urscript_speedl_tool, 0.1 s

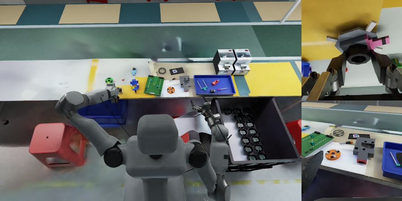R 342 1068 590, -29 23 93, 95 -1 30, 100. L -291 1221 769, -4 79 61, -100 -1 -4, 34. Camera 1257, 0 88 47, 100 0 0

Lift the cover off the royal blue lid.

speedl(in_tool([0.000, 0.000, 0.000, 0.00, 0.00, 0.00]), a=5) # right
rq_move(0) # right
speedl(in_tool([0.008, 0.003, 0.021, 0.00, 0.00, 0.00]), a=5) # left
rq_move(210) # left
